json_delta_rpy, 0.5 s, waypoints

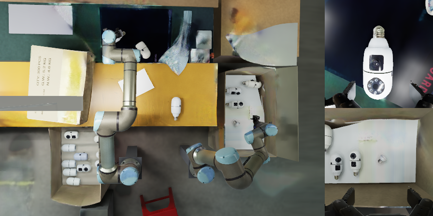R 307 -627 600, 0 1 -100, -100 1 0, 87. L 893 380 654, 12 6 -99, -89 -44 -14, 88. Camera 520 190 2660, -4 -8 -100, 0 -100 8

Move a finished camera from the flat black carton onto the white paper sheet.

{"right": {"position": {"x": -0.4, "y": -0.8, "z": -0.5}, "rotation": {"roll": -0.4, "pitch": 0.1, "yaw": 0.2}}, "left": {"position": {"x": 19.0, "y": -6.8, "z": -64.9}, "rotation": {"roll": -0.1, "pitch": -0.2, "yaw": 0.0}}}
